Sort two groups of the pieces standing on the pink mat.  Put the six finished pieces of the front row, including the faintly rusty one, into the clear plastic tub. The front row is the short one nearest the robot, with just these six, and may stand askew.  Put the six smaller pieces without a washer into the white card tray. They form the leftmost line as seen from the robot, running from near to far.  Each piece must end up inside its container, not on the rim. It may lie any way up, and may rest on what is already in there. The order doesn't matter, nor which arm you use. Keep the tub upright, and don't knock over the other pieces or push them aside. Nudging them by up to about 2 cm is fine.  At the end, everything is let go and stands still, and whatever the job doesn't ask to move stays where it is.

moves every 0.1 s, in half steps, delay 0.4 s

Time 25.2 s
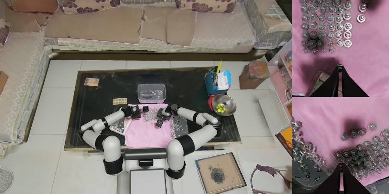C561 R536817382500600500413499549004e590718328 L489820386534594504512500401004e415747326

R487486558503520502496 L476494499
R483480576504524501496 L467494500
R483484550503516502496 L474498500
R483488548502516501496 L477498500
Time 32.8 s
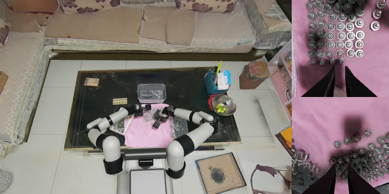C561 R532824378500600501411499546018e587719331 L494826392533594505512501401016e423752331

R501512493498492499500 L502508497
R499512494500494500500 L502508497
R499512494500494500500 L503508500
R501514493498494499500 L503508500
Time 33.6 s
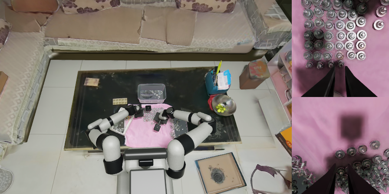C561 R532829376500600500408500539018e586722332 L495830392533594505512501401016e423753330

hold
hold
hold
hold
R502506494 L500506500
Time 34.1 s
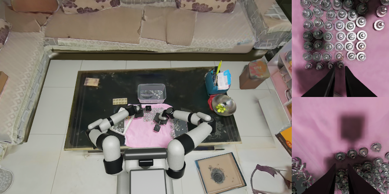C561 R532830376500600500408500539018e586722333 L495830392534594505512501401016e424754330

R503510490 L500510500
R503522492 L498522499
R501528496 L497530500
R502520501502502501482 L498522499498500499484
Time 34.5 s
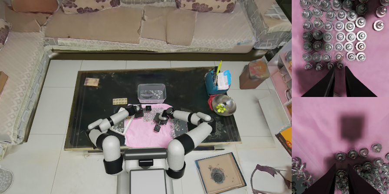C561 R532830375501600500407500538018e586723333 L496830392534594505511501401016e424754330

R498508503502500501482 L500508500500500500484
R498500506501500498493 L500500503500500500495
R499500504
R499498504
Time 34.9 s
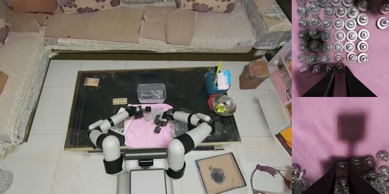C561 R532834373500600499407500538007e586724333 L495834392534594504511500401005e424755330

R502498504
R503470502 L494470501
R503440500 L491440498
R502422501 L497424495
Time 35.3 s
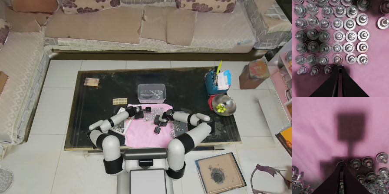C561 R532834374500600499407500537004e586724333 L495834392534594504511500401004e424755330

R508426503 L496428499
R506458499 L497458498
R502482497 L497482500
R501496496 L500496497
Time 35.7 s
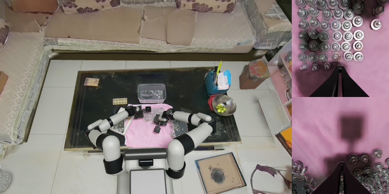C561 R531826374501600500407501537004e587721331 L495827391534594504511501401004e422753330

R501496496 L501498496
R501498496 L501498496
R501498496 L501498496
R501498496 L500498497
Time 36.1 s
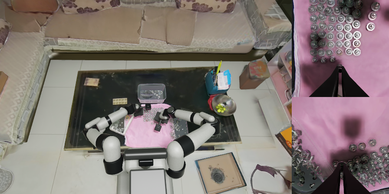C561 R532821374501600501407501537004e588716330 L494821392534594505511502401004e421749330

hold
hold
hold
hold
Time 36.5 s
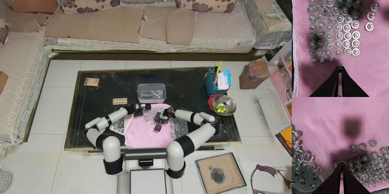C561 R533821373501600500407501538004e588716329 L494821391534594504511501401004e421749330

R493490528502510501496 L485494496
R489480555503520502496 L469490491
R487476571506522502496 L462492490
R485480567504520501496 L463494491
R484480566502522501496 L467494490
R483478573503524502496 L465494490
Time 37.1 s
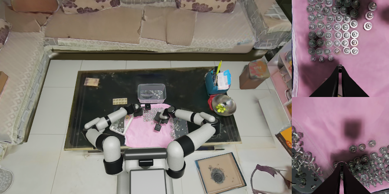C561 R532819377500600499410500543004e588716330 L492820390534594504511500401004e419748329

R487486546503516502496 L477498494
R487490543502516501496 L477498494
R487484556502520501496 L473498492
R482478575504524501496 L466498488
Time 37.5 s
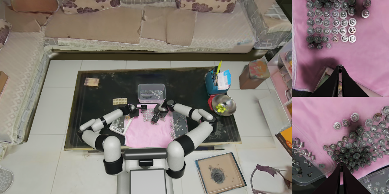C561 R530814391499600502418498557004e585718334 L485819388534594504511500401004e414745326

R483482548504516501496 L473502492
R482488545503516502496 L476502491
R485488557503520502496 L473500492
R482484575503526502496 L466500488
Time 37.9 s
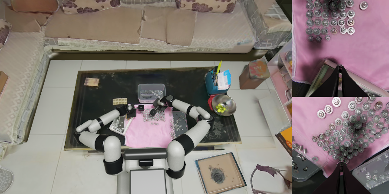C561 R528811401499600504426497567004e582720337 L479818387534594504511501401004e410742323

R483490548502516501496 L473502492
R478496547503514502496 L478504493
R483502558502520501496 L473504492
R483500573503526502496 L466504488
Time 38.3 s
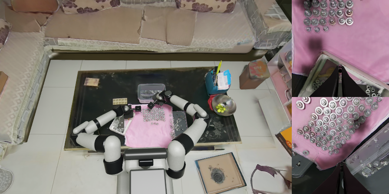C561 R527808413499600506436495577004e577722341 L474818385534594504511500401004e407740319

R483496548504514501496 L475504493
R481504546504514501496 L479510494
R486514560503520500496 L478514493
R481518572502526501496 L469520491
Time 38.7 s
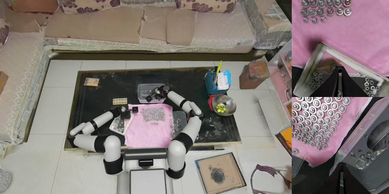C561 R525807424498600507447493584004e570725346 L468819383534594504511500401004e405738316

R476538553503524502496 L471528495
R472562532503522502496 L478534498
R480574522503520502496 L480538500
R487552510502514501496 L486526502
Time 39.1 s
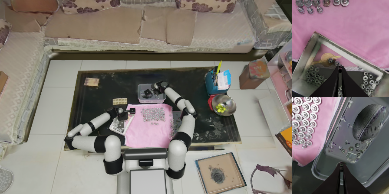C561 R524808436499600510459491591004e560730350 L464821381534594503510499401004e403737314

R486538504502510501496 L492522504
R487530507503510500496 L498520506
R490536503503512500496 L496522505
R494538495501510498496 L499518504
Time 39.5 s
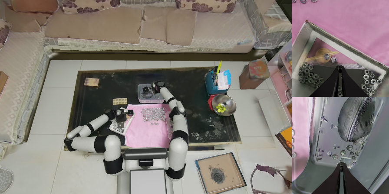C561 R522819440499599510473490596004e547736353 L461826380535594502511498401004e403739312

R496528499503508500496 L498516506
R496520502503506500496 L498514506
R497518500503506500496 L498512506
R496516499 L499510504
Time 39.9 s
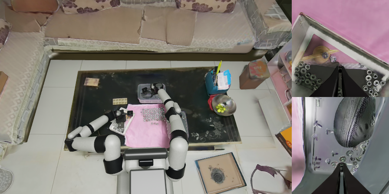C561 R520825441499599512479488597004e542738354 L461829380534594503511499401004e403740312

R497514500500504500496 L498510506
R497514500500504500496 L498510506
R497516498500504500496 L498510506
R494516495 L498508506
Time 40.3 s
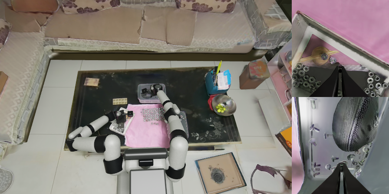C561 R520827441500599513482487598004e541741353 L461831380534594503511499401004e403741313

R494510498501502498516 L498506506504500501514
R497502500501500498516 L498504506504500501513
R496500502501500498513 L498504503503500500511
L498504503
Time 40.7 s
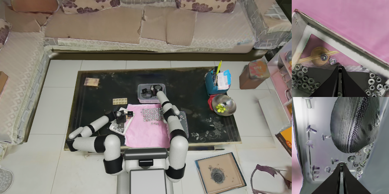C561 R520830441499599513485487598004e540743353 L461832380534594502511499401004e403742313

L498504503
R496502499 L498502503
hold
hold
